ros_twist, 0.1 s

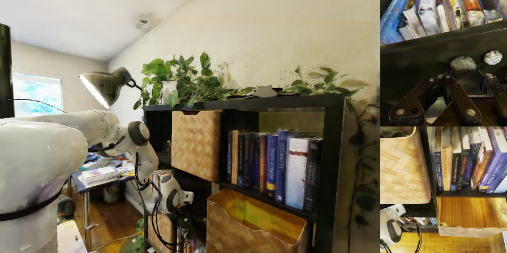R 676 139 16, 48 -15 -86, 28 96 0, 37. Camera 16 -450 653, 72 69 -7, 69 -73 2

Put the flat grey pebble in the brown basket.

twist: {linear: {x: -0.153, y: -0.017, z: 0.128}, angular: {x: 0.01, y: 0.14, z: 0.29}}
gripper: {position: 0.000}
